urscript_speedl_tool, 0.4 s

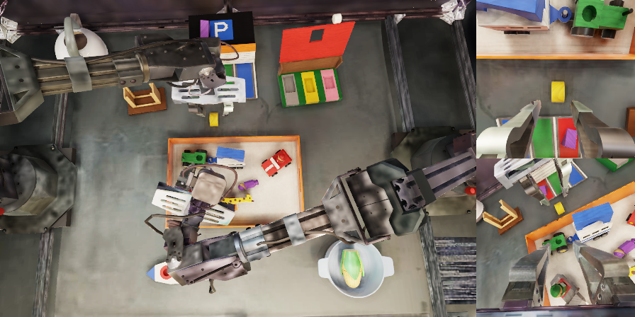R -88 626 116, 4 56 83, 92 30 -25, 33. L -69 678 266, 2 100 1, -100 2 -2, 38. Camera 725, -2 98 22, 100 2 0

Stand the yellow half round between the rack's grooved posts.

speedl(in_tool([0.000, 0.000, 0.000, 0.00, 0.00, 0.00]), a=5) # right
rq_move(119) # right
speedl(in_tool([-0.001, 0.000, 0.017, 0.02, -0.01, 0.00]), a=5) # left
rq_move(99) # left
